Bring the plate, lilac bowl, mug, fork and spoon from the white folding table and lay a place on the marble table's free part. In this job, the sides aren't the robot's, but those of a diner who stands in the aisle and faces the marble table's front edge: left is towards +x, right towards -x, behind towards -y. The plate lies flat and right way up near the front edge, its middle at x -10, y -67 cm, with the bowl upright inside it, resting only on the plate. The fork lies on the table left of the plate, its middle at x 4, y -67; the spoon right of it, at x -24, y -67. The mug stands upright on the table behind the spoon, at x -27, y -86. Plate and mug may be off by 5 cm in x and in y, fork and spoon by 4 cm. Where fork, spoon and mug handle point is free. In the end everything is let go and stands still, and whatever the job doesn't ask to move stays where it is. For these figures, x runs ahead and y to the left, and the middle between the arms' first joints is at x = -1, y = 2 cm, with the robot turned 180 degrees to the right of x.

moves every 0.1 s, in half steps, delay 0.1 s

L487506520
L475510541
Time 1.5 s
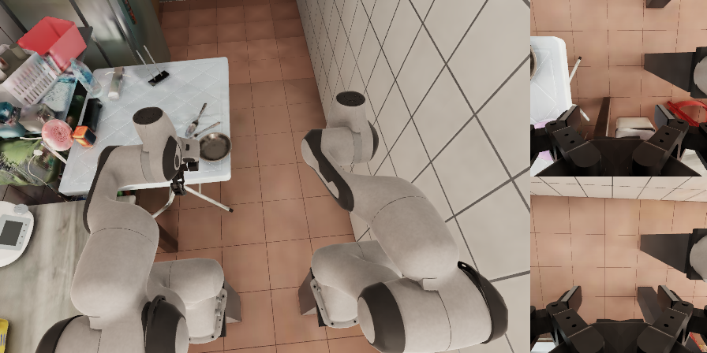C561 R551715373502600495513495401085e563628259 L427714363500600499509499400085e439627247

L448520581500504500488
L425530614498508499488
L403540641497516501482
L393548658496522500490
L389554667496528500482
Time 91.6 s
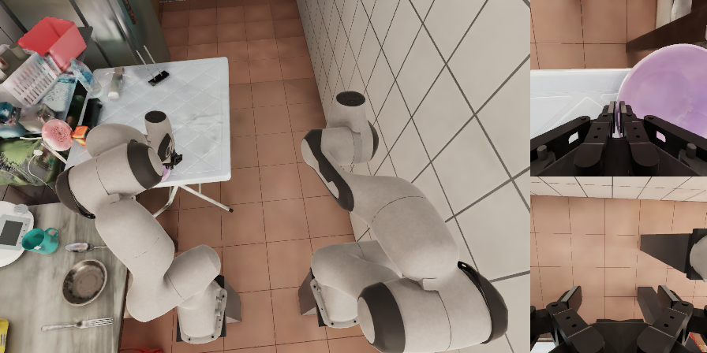C561 R551715373502600495513495401085e563628259 L388774414485599498402484490005e412637327

L503516506501500498495
L503516506
L504516505
L504516505
L503516504
L503504504
L504494505
L504466505
L504440505
L504424500
L506414494
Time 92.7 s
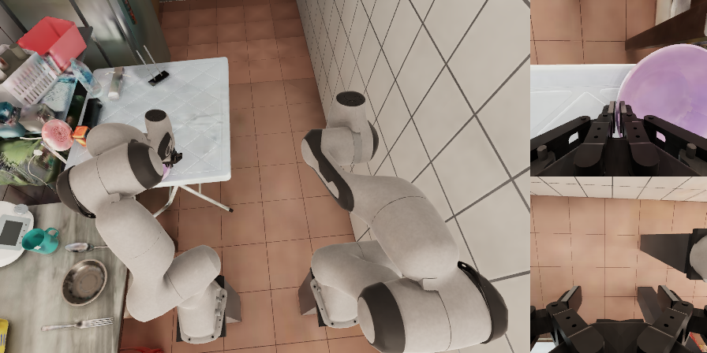C561 R551715373502600495513495401085e563628259 L387773416484599499402484490005e412637327

L505420487
L504432481
L505450480496502495495
L505464478496502495495
L507474479496502495495
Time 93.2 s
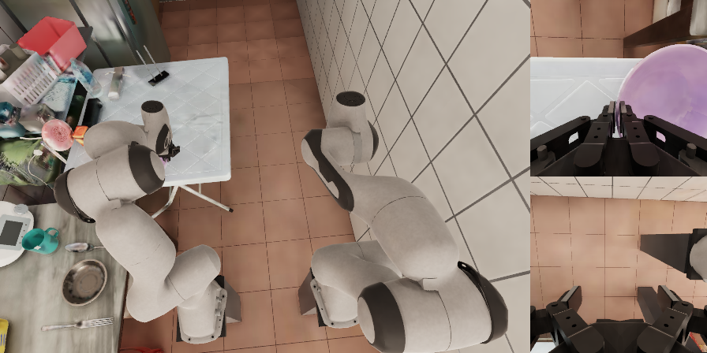C561 R551715373502600495513495401085e563628259 L387763417483599500402483489005e415634323

L507478479496504495495
L507480479496504495495
L507480479496504495495
L507480479496502495495
L507480479496502495495
L506480481496502495495
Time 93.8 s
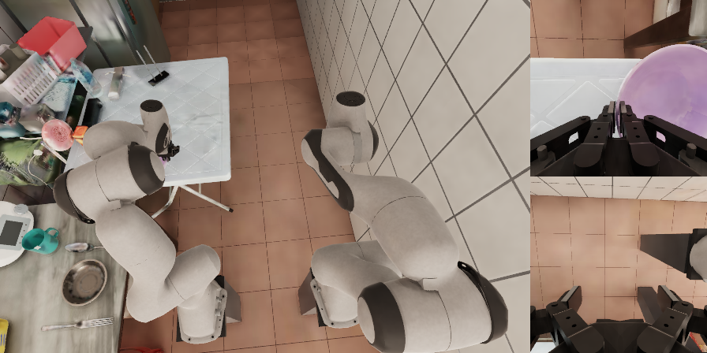C561 R551715373502600495513495401085e563628259 L387762417484599499402484489005e415633322

L504486484
L504492489
L503498495
L503504499
L501504503
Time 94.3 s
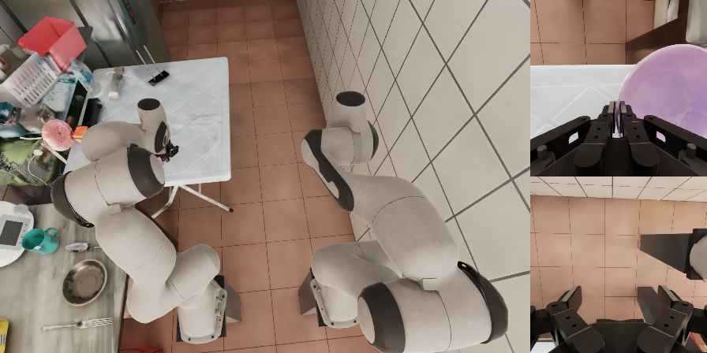C561 R551715373502600495513495401085e563628259 L388759414485599498402485490005e416632319

L498504503
L498502503
L498502503
L498502503
L498502503
L500502504
L500502504
L500502504
L500502504
L500502504
L500502504
L500502504
L500502504
L480498487
L461496467502498501495
L427488430502488501495
L400482396502478501495
L384472364502460501495
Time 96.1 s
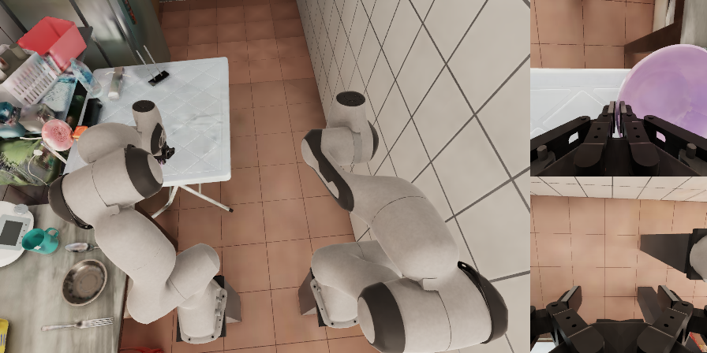C561 R551715373502600495513495401085e563628259 L382760411486599497402486487005e415631318

L378466345503446504495
L384464334503432504495
L395464331502420505495
L405468330502412505495
L413472328502408505495
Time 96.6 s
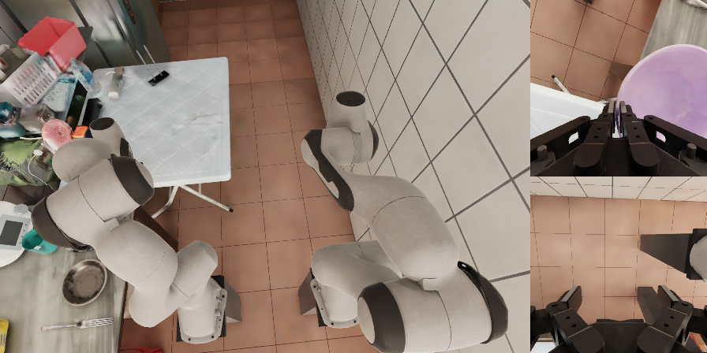C561 R551715373502600495513495401085e563628259 L357757385488599492414486451005e414627308

L419476324500408504495
L422478324498406503495
L428482322498406503495
L432486322498406503495
L437492321499408502495
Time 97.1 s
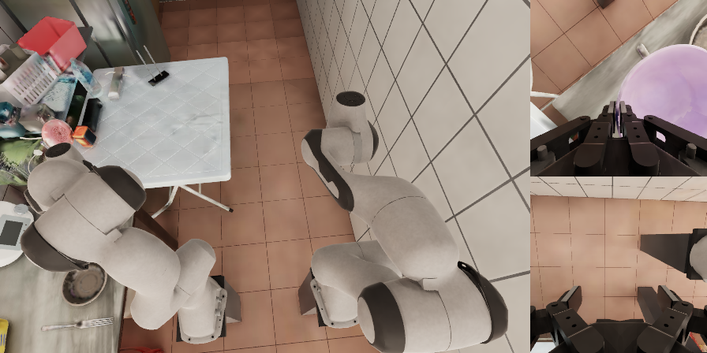C561 R551715373502600495513495401085e563628259 L337754353493599486454484412005e414624299

L442498321499410502495
L449514325499424502495
L454528332497438501495
L470552369497456501495
L479574406499472502495
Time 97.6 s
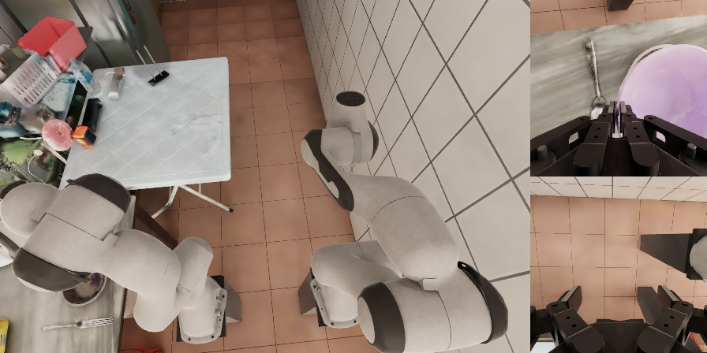C561 R551715373502600495513495401085e563628259 L323756320501599483500483401005e410624293

L491588454501484503495
L501594487501490503495
L505580503499494502495
L505564507
L503544506
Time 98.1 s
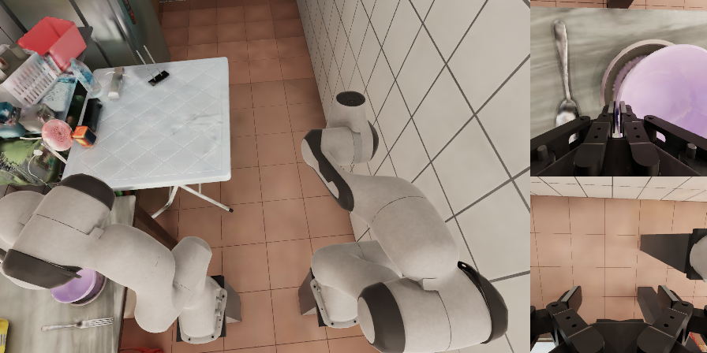C561 R551715373502600495513495401085e563628259 L321770310503598483508482402005e402628295

L501530507
L499520506
L499514506
L499510506
L499508506
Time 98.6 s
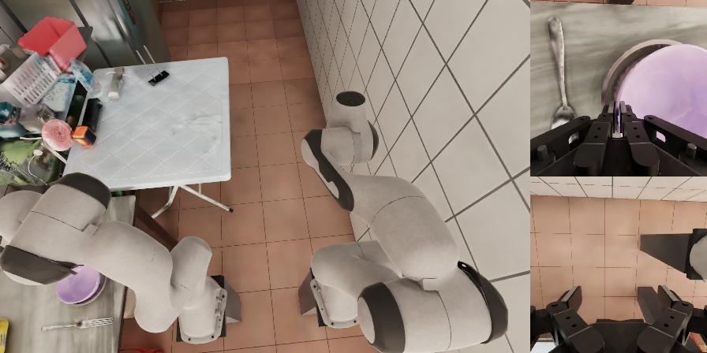C561 R551715373502600495513495401085e563628259 L322775310503598482508482402005e398630297

L499506506
L499506506
L499506506
L499506506
L499506506
L500506504
L502506501
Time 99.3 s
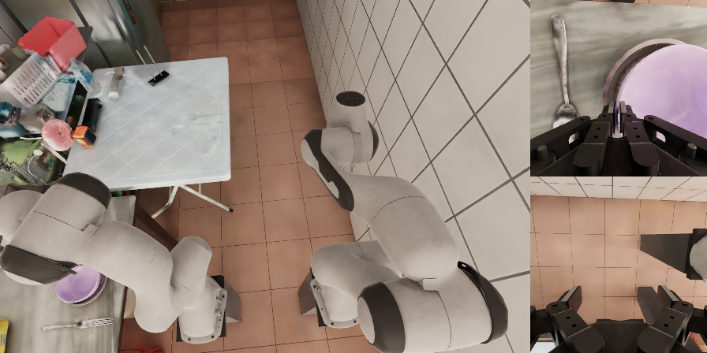C561 R551715373502600495513495401085e563628259 L321775311502599483510483402005e398630297

L503506499
L502506497
L502506497
L502506497500500500525
L502506497500502500525
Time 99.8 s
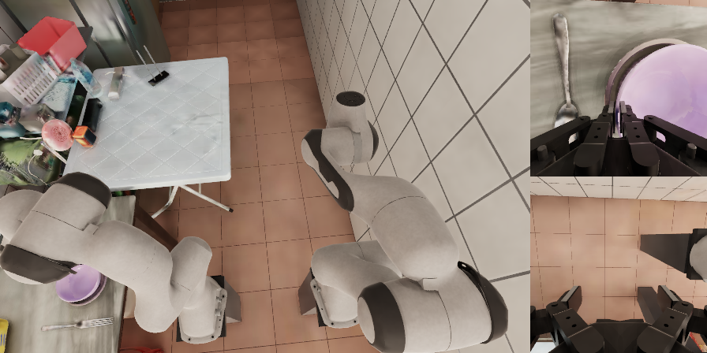C561 R551715373502600495513495401085e563628259 L321775311502599483510483402006e398630297

L502504497500502500523
L502500497500502500514
L502494497500500500505
L501490498
L501490498
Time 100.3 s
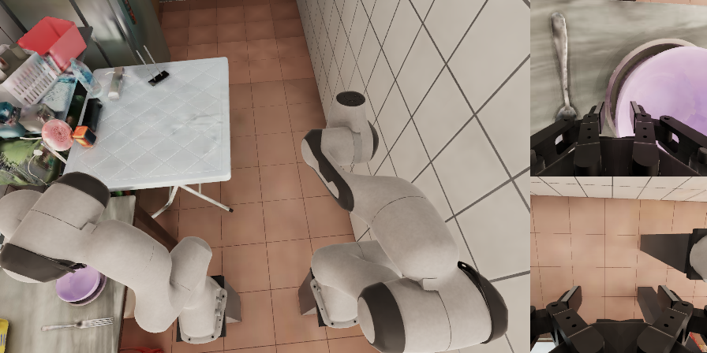C561 R551715373502600495513495401085e563628259 L321777311502599483510483402030e397631298

L501490498
L501490498
L502490497
L502492497
L503494495
L504470500
L506446506
L505396512499502497540
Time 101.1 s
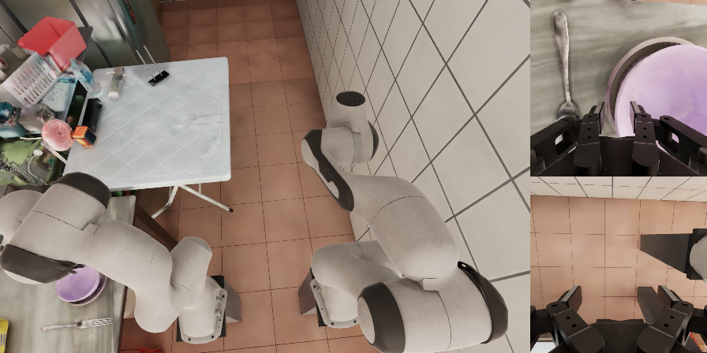C561 R551715373502600495513495401085e563628259 L321774311501599483510483402030e399630296

L502356517499502497540
L503352515500502500540
L500364512500502500540
L503414506501504498534
L505458503499504497526
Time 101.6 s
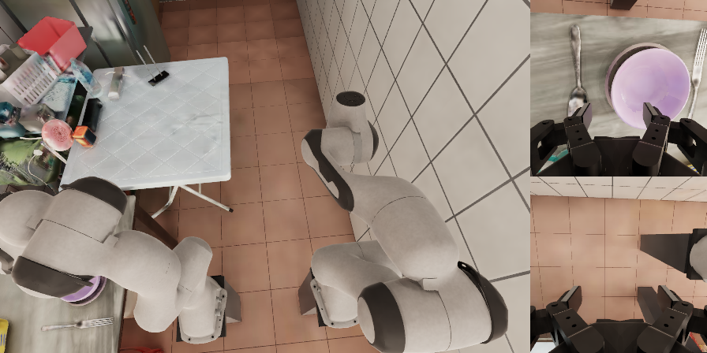C561 R551715373502600495513495401085e563628259 L321752313500599483512483402064e412624290

L503492504498504495517
L503508504498504495508
L502510505498504495500
L500510504499504497500
L499508506
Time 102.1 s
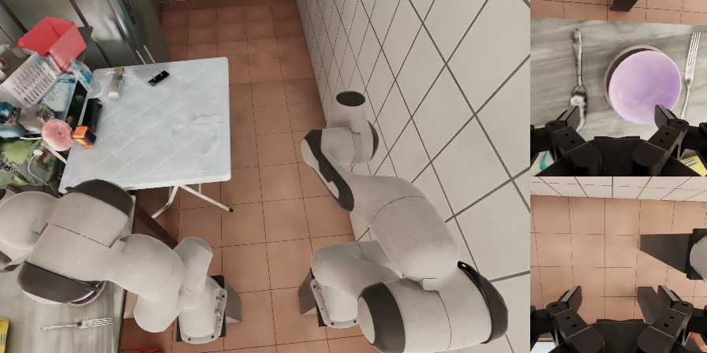C561 R551715373502600495513495401085e563628259 L321748313501599483512483402085e415622288

L497508505
L495504504
L494502503
L492498502
L494498503
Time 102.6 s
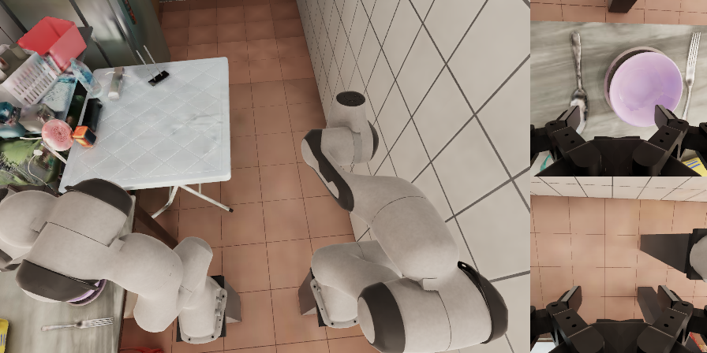C561 R551715373502600495513495401085e563628259 L322749313502598483510483402085e415623289

L495498502
hold
hold
hold
hold
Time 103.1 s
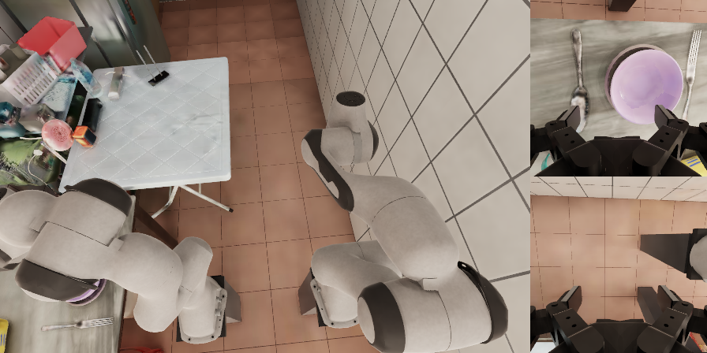C561 R551715373502600495513495401085e563628259 L321749313501598483510483402085e414623289

hold
hold
hold
hold
hold
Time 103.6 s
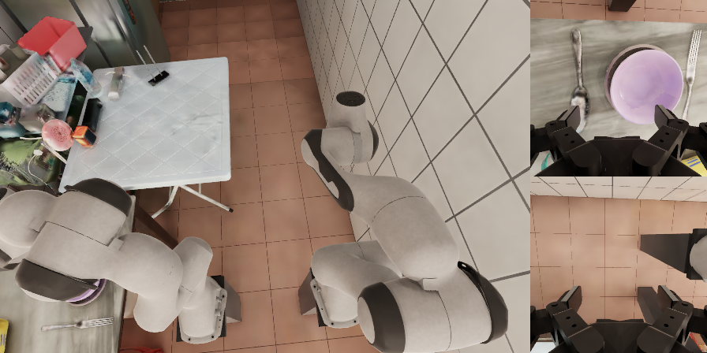C561 R551715373502600495513495401085e563628259 L321749313501598483510483402085e414623289

hold
hold
hold
hold
hold
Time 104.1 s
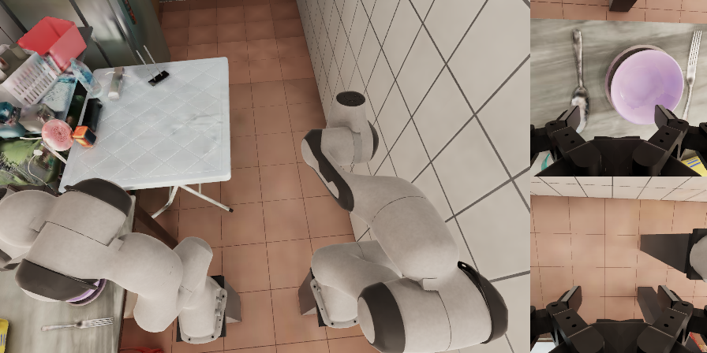C561 R551715373502600495513495401085e563628259 L321749313501599483510483402085e414623289

done
